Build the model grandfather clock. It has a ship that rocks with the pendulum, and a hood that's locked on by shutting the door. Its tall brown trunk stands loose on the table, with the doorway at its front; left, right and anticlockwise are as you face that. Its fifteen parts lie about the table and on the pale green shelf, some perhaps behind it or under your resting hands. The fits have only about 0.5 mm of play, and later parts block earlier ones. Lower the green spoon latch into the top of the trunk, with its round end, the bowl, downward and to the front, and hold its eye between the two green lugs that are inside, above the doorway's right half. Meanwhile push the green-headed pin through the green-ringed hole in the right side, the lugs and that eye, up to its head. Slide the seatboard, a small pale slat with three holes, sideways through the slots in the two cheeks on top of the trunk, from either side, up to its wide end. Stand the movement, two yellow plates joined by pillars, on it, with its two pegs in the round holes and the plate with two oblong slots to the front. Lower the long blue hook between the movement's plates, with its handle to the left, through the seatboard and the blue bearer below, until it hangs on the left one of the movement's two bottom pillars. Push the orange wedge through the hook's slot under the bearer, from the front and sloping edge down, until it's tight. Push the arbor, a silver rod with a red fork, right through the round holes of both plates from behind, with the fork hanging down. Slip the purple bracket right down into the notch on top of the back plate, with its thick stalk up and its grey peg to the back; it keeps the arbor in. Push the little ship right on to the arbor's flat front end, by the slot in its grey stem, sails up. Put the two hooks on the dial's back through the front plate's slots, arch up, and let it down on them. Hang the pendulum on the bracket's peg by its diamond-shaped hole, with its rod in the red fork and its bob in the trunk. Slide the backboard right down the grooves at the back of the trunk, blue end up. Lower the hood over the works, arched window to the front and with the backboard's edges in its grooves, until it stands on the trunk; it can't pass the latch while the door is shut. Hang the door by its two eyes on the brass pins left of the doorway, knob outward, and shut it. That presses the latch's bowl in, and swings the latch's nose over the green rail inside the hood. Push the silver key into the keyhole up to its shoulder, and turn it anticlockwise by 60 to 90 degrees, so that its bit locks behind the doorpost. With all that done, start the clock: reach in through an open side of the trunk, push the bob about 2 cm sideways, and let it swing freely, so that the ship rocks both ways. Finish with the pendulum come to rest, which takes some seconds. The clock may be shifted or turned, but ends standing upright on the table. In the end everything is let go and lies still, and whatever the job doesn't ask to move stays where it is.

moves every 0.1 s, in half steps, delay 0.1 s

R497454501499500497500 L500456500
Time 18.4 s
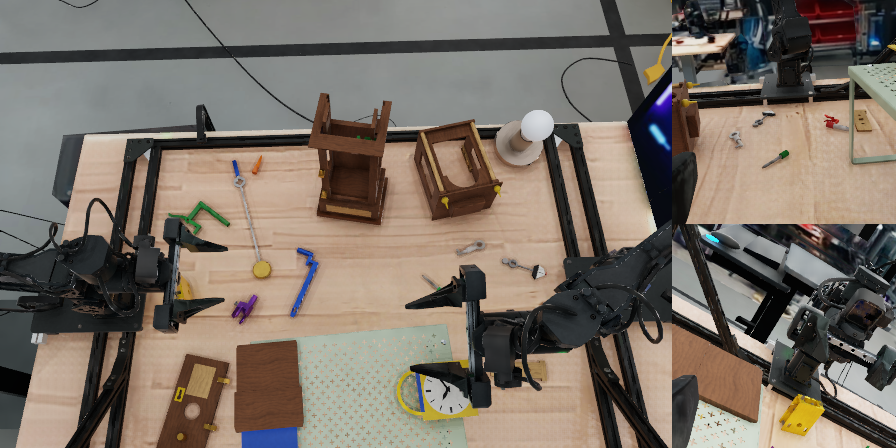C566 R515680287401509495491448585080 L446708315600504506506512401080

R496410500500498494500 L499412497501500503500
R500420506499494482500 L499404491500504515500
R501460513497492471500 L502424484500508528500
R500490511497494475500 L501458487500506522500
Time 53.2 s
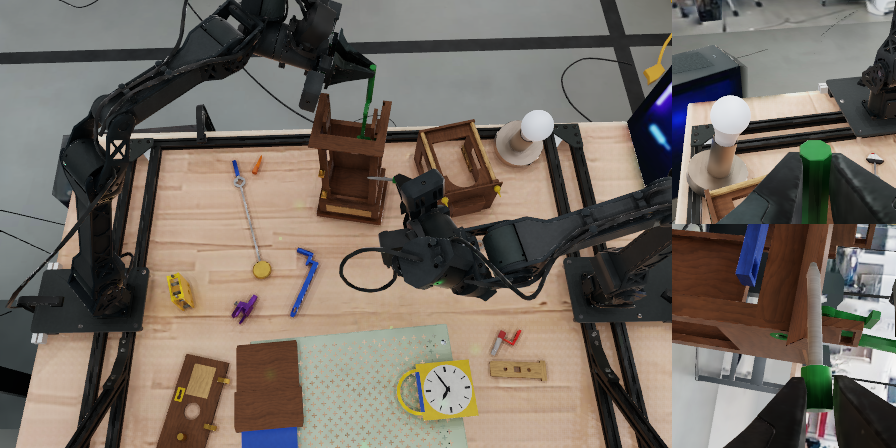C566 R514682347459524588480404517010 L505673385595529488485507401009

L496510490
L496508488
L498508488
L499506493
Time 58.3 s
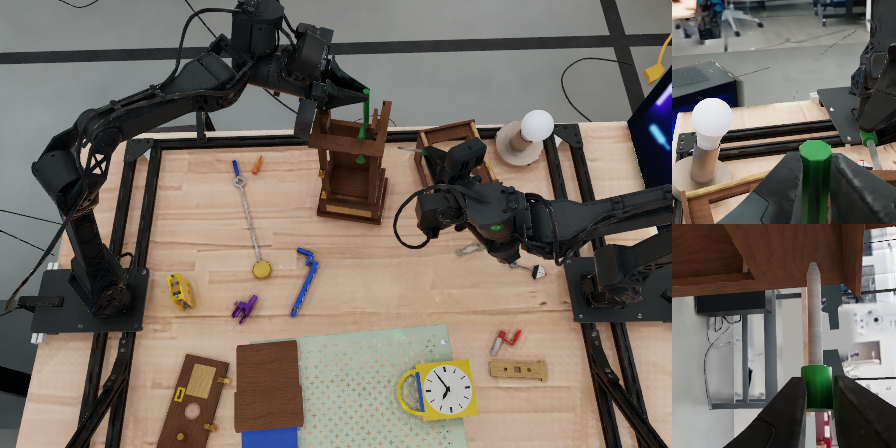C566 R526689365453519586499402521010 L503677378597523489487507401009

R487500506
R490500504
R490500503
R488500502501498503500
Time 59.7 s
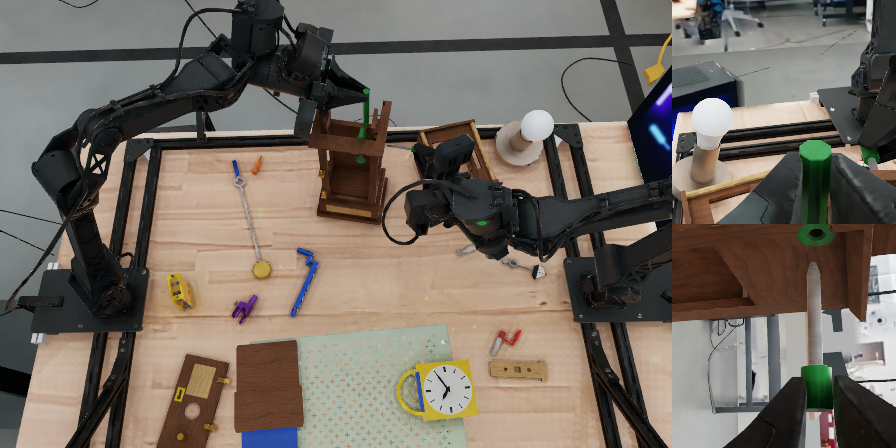C566 R523689366452520586500403523010 L503677378597523489487507401009

R484498502
R481498505
R474496507
R471498508
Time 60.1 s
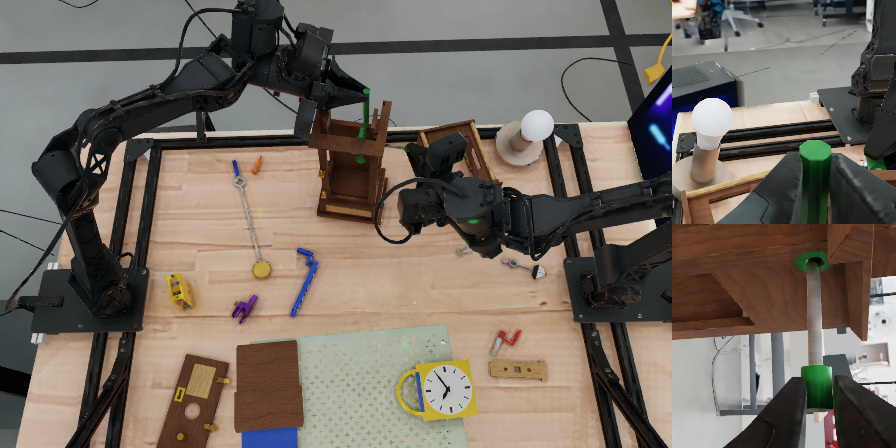C566 R520689366452520585500403523010 L503677378597523489487507401009

R480498503
R483498504
R481500503
R481498505
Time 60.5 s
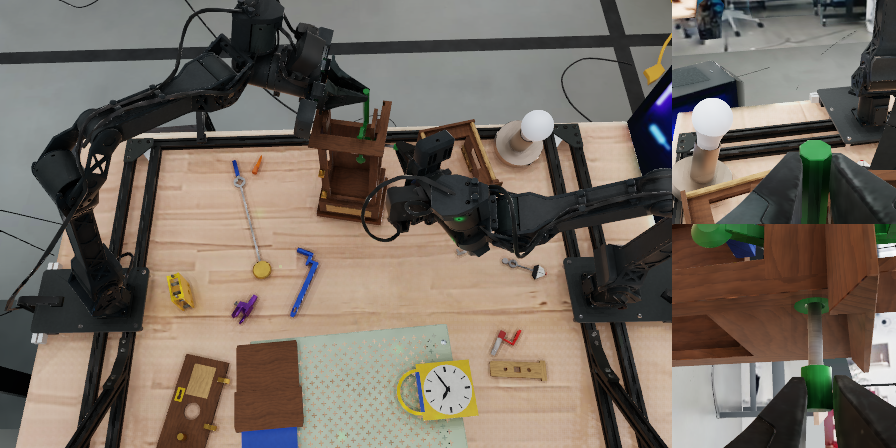C566 R515689367452520586500403523009 L503677378597523489487507401009

R488500502
R491500501
R492500503
R490500504
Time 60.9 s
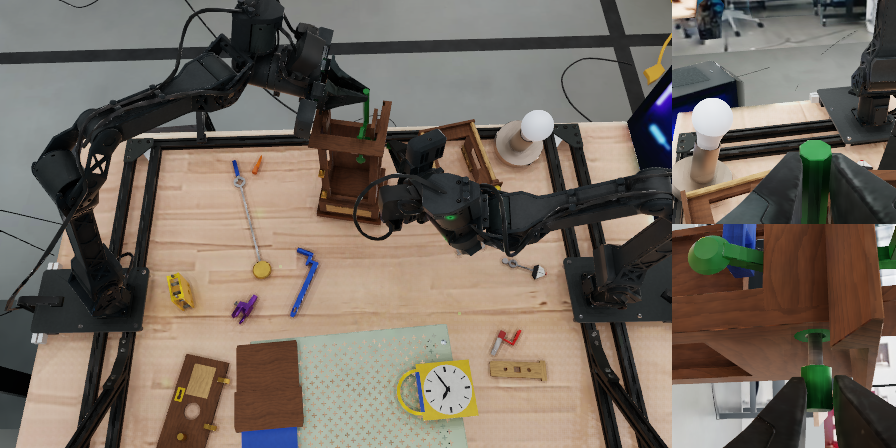C566 R513689368452520586500403523010 L503677378597523489487507401009

R493500501
R493498501
R490498503
R493500501
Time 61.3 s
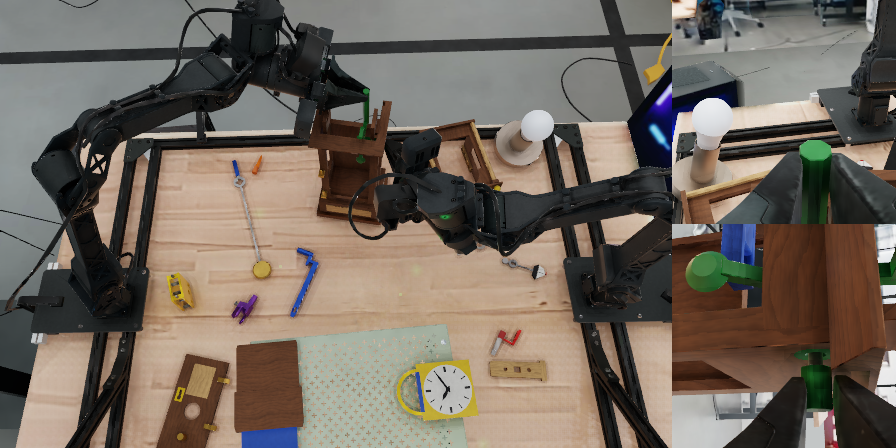C566 R511689368453520586500403523010 L503677378597523489487507401009

hold
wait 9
R497500501
R496500500
hold
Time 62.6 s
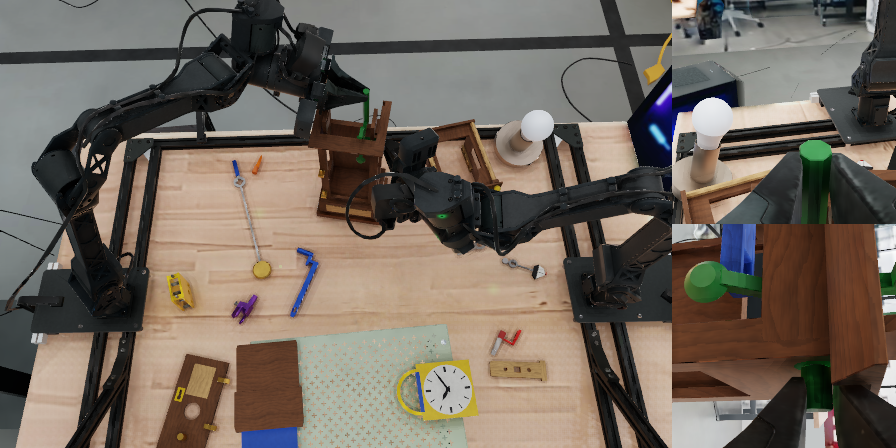C566 R510689368452520585500403523010 L503677378597523489487507401009

hold
hold
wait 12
R500500500502500501514
R500500500502500501506
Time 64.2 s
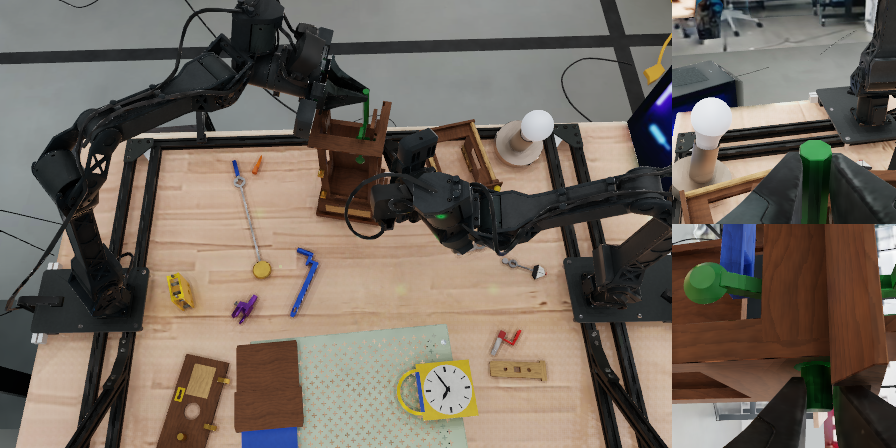C566 R510689368452520586500403523012 L503677378597523488486507401009

hold
hold
hold
hold
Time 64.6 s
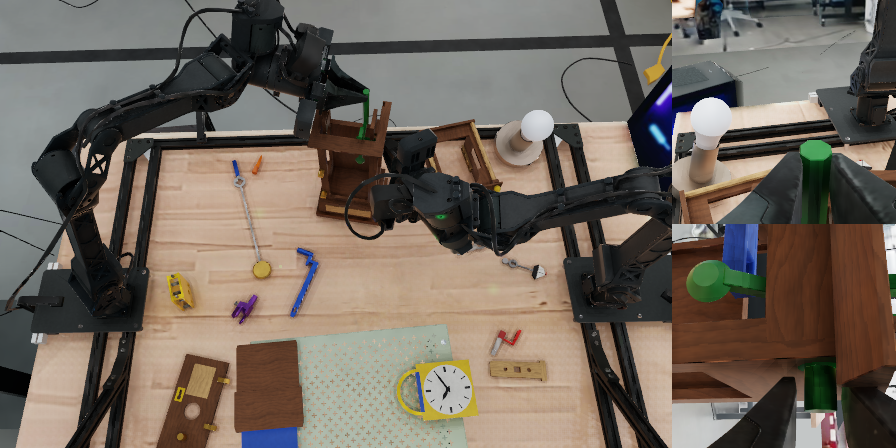C566 R510689368453520586500403522015 L503677378597523488486507401010

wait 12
L501498498498500499517
L501500498498500499517
L500500500500500500514
hold
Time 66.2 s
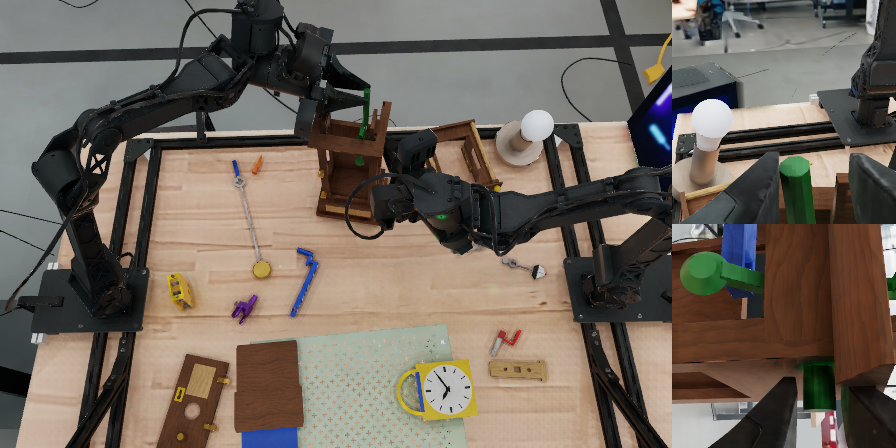C566 R510689368453520586500403522015 L503677378597523489487507401024

hold
hold
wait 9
R509496482 L486498503
R519494463 L474496505
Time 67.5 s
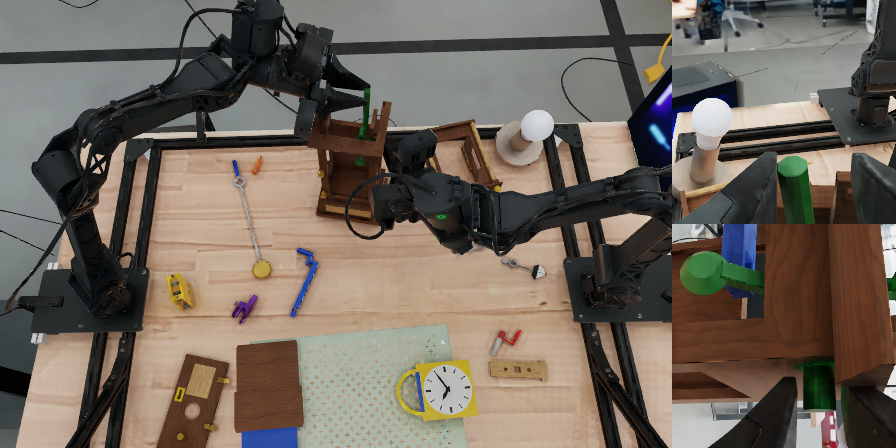C566 R510689367452520586500403522015 L502677378597523489487507401025

R528500447496498498500 L470494505
R533514440493498497500 L472492504
R527516448493500497500 L478496502
R520538467488500493527 L478498502
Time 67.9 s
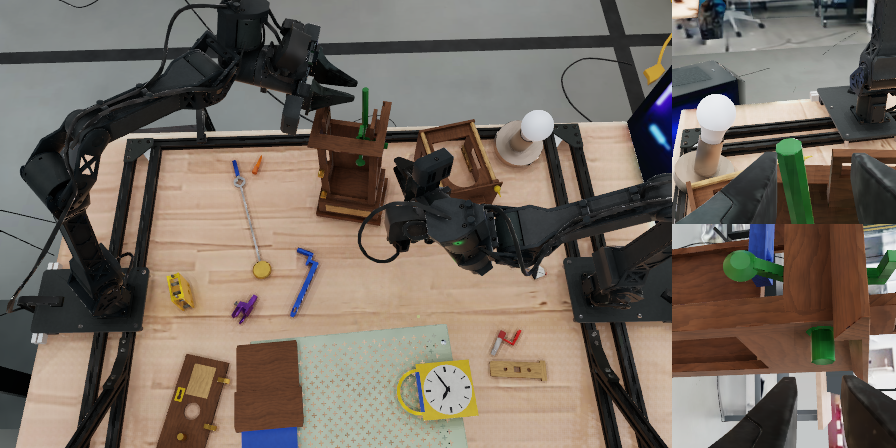C566 R516689356451523584499403525015 L497676380597523489487507401025

R514562482483498489527 L475496503
R511574483479498487517 L474494505
R516574483480500485500 L472496504
R523574486478502485500 L472496504
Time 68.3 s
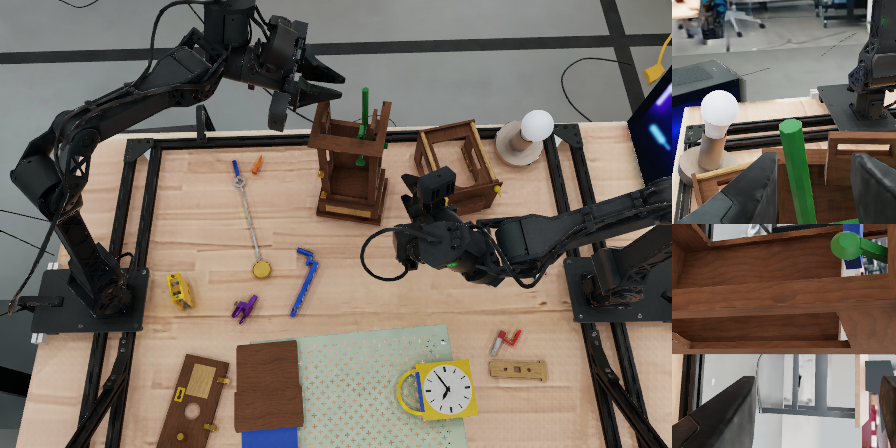C566 R519702353454537580491408537041 L492675380597522489487506401025

R525570486477502487500 L475494503
R531568482477504487500 L484498502
R536564476477504487500 L494498498
R536558476479504487500
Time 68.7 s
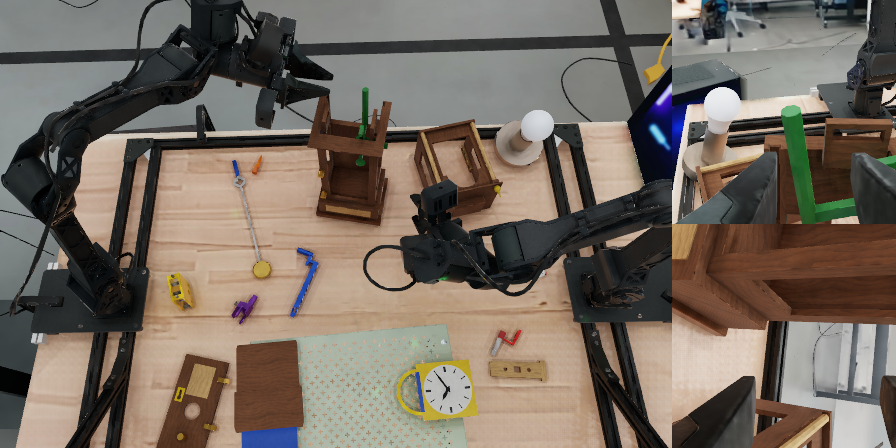C566 R525715349460553575484416552041 L489674381597522489487506401025

R540552471477506488500
R545550464474506489500
R542544465478506491500
R545536462477506493500
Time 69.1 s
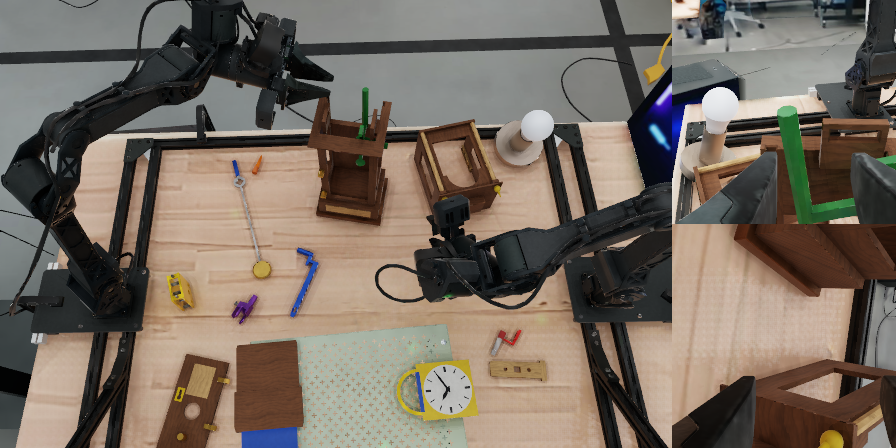C566 R533724343467567566481427565041 L489674381597522489487506401025

R551530458477508493500
R552530456477508493500
R552526456477508493500
R555524455475508492500
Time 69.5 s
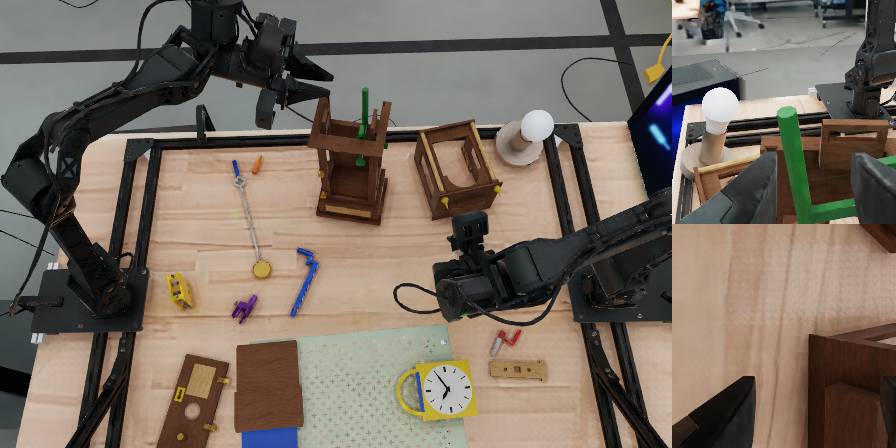C566 R543729335474578557482438576041 L489674381597522489487507401025

R555522455477508493500
R554522453475510492500
R555520449476510490500
R546516456477510493500
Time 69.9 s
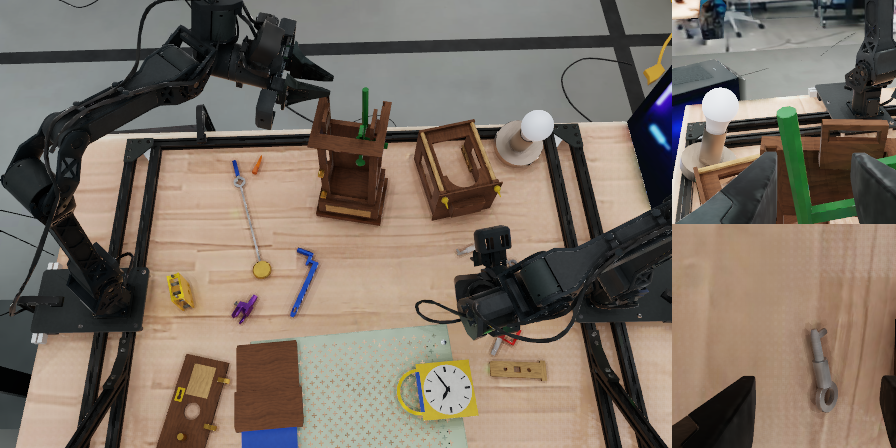C566 R554733326482588544485453587041 L489674381597522489487507401025

R539518451477510493500
R536520443473512493500
R530516452478508495500
R527514450479508494500
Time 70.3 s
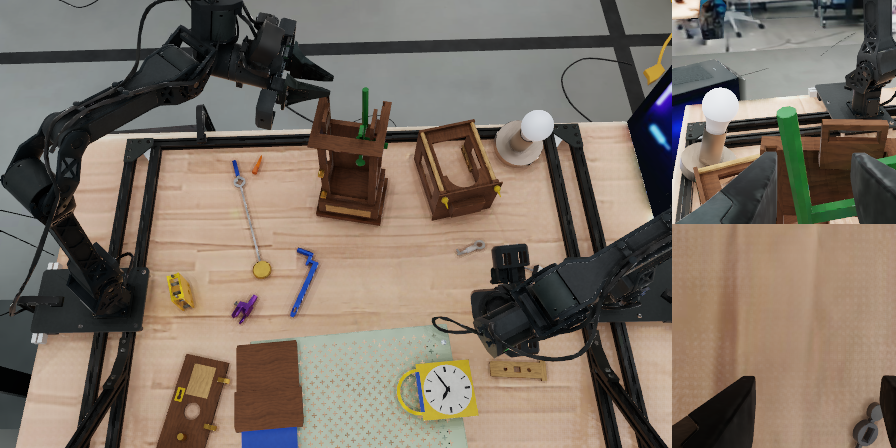C566 R561737316488595530490469594041 L489674381597522489487507401025

R526516441477510493500
R523514444478510495500
R523514444479508494500
R524516441477508493500
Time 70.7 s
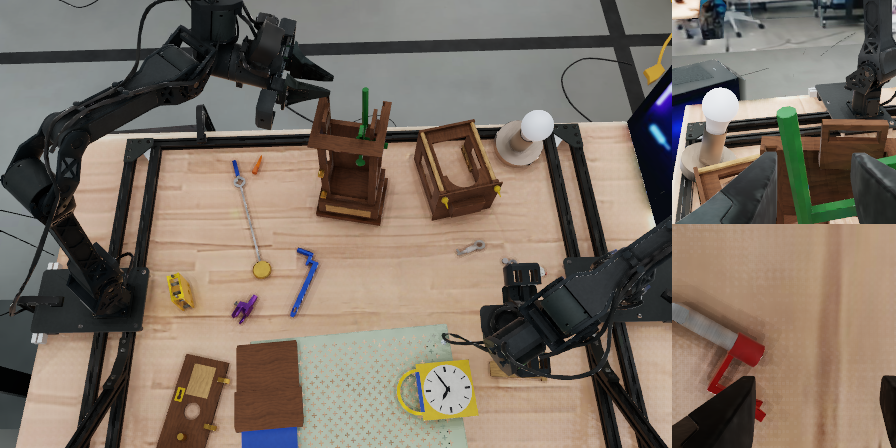C566 R565739307492598519494481598041 L489674381597522489487507401025

R525516439477508493500
R514510465487506495500
R512508475491504494500
R514508471491504494500
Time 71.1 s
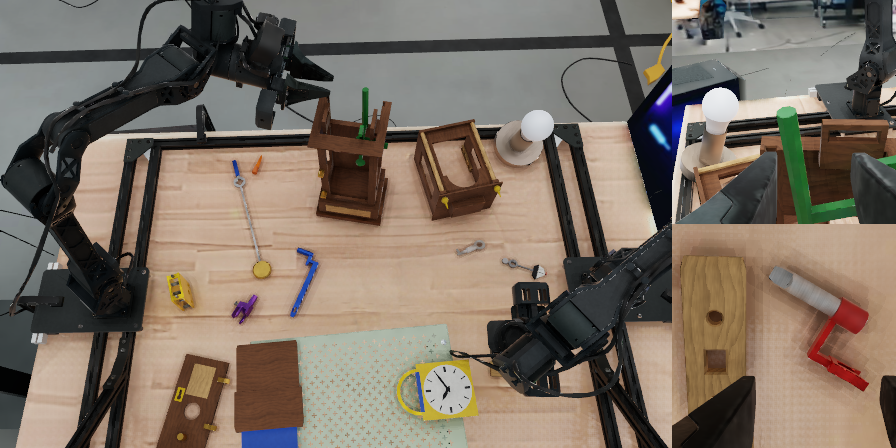C566 R569741297496600507499493600041 L489674381597522489487507401025

R515508467491504496500
R512506475493504497500
R509506482493502495500
R508504486495502496500
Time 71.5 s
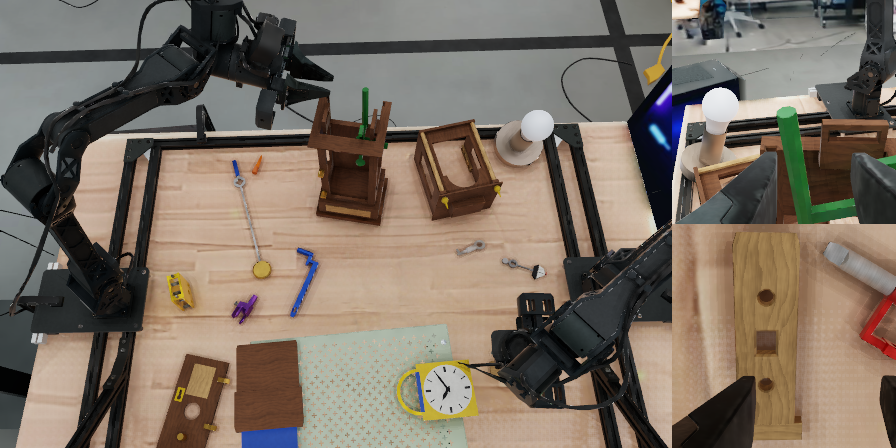C566 R571743291499600501501499600041 L489674381597522489487507401025

R507504488
R506504490496502498500
R504504491
R506504491
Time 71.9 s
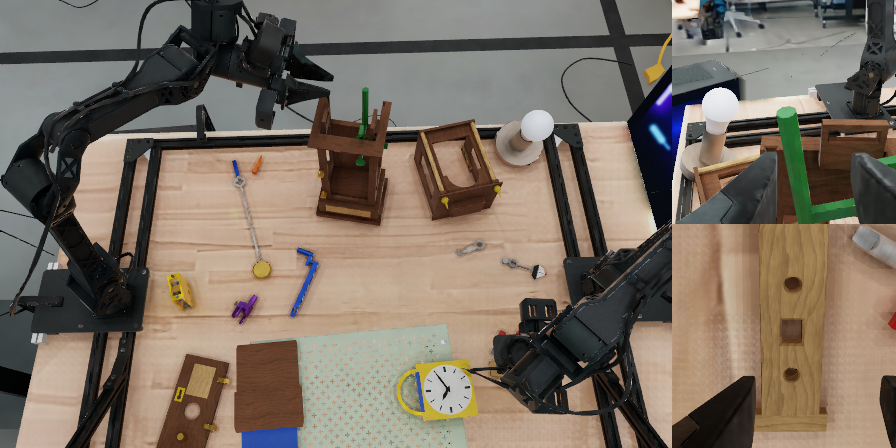C566 R572743289500600498502502600041 L489674381597522489487507401025

R506502491497500497500
R505502493
R503502497
hold
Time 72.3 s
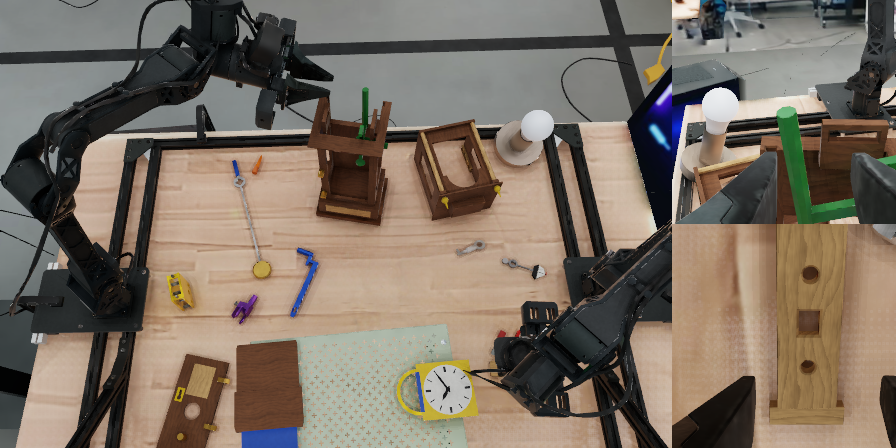C566 R573744287502600496502504600041 L489674381597522489487507401025

hold
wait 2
R500518500
R499532502
R497526501
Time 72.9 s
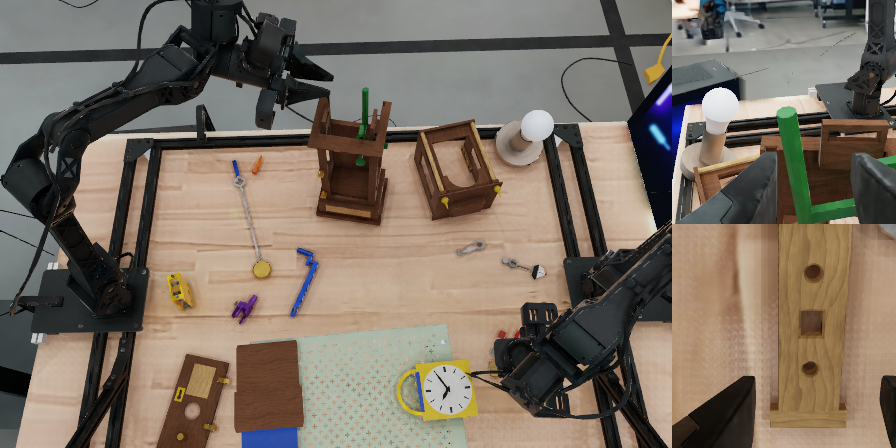C566 R573746288502600497502503600041 L489674381597522489487507401025

R498520499499502502500
R500520500
R500520500
R500512500
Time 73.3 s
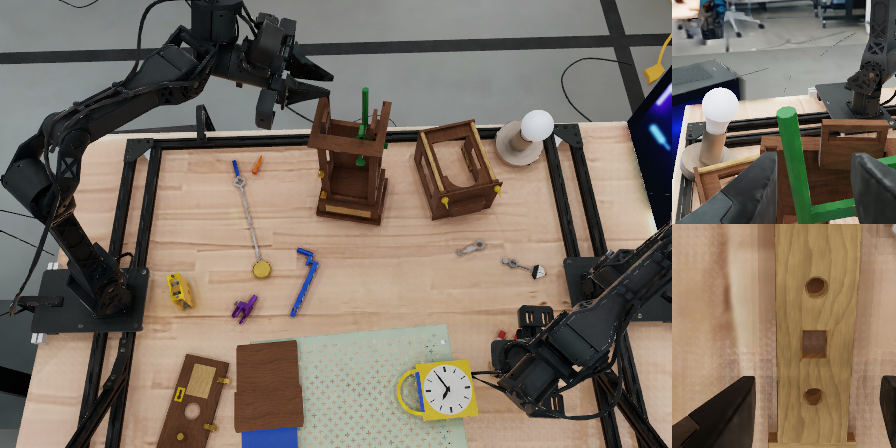C566 R573751288501600496503504600041 L489674381597522489487507401025

R500510500
R502512501
R498512499
R500508500
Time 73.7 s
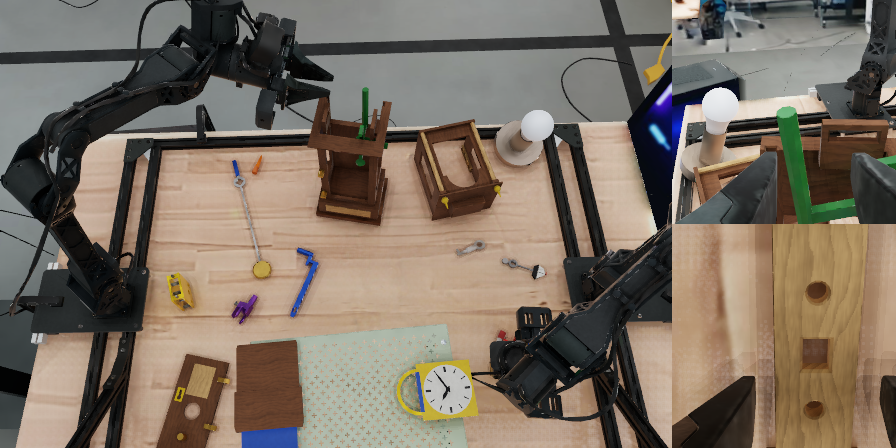C566 R573753288501600496503504600041 L489674381597522489487507401025

R500508500
R500510500
R500508500
R500502500500500500460
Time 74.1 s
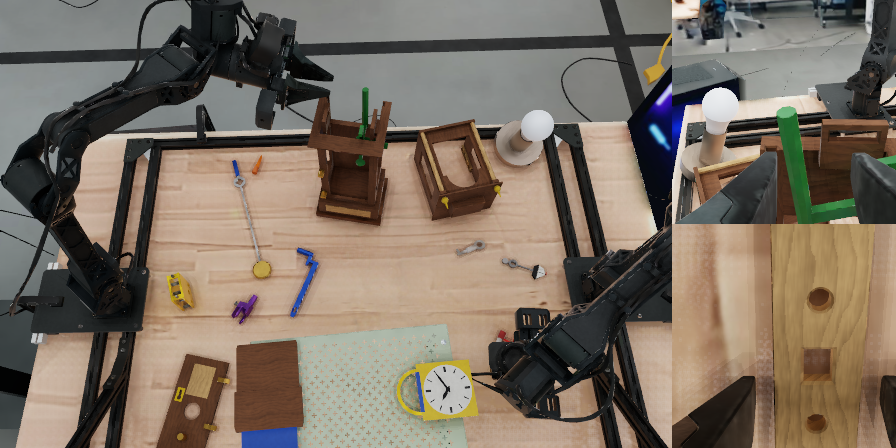C566 R573755288501600496503504600041 L489674381597522489487507401025

R502500501500498500460
R500500500500500500472
R501500498500500500474
R500500500500500500474
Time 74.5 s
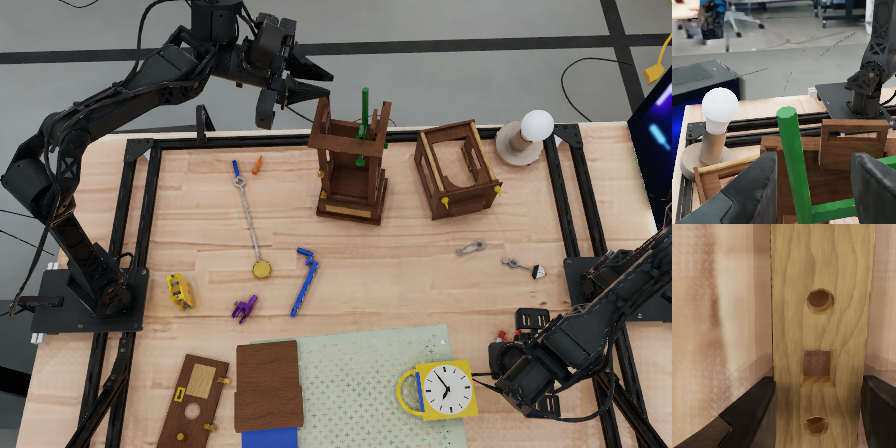C566 R573755288501600496503504600028 L489674381597522489487507401025

R500500500500500500474
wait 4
R500480500 L509502482512508498506
R500458500 L517502464524518495506
R503438510506490502490 L520502450530524490500
R505432519509480506490 L520504450530524490500
R503456514507484505490 L511502472517512494500
